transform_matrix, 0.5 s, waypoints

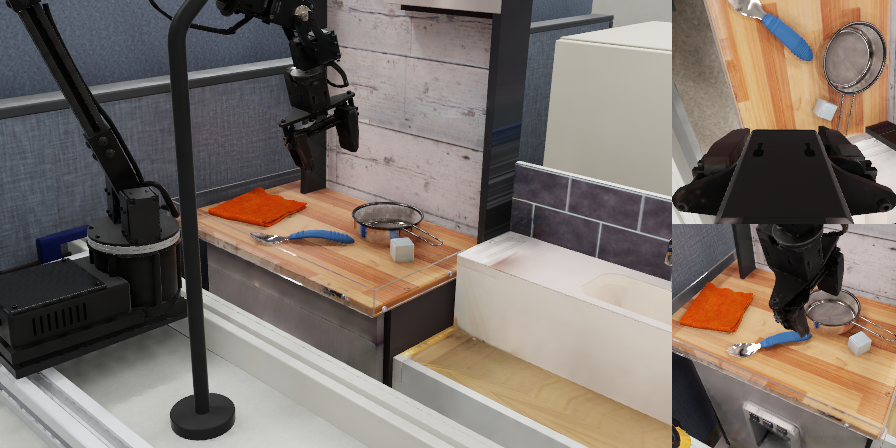R 223 -51 152, 24 -2 -97, 96 -14 24, 52. Camera -348 -695 394, 63 69 -36, 74 -67 0
matrix: 0.136 0.961 0.239 0.223 0.991 -0.135 -0.021 -0.051 0.012 0.240 -0.971 0.152; gripper: 0.052

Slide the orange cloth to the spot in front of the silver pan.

matrix: -0.156 0.986 0.057 0.281 0.988 0.156 0.004 0.134 -0.005 0.057 -0.998 0.085
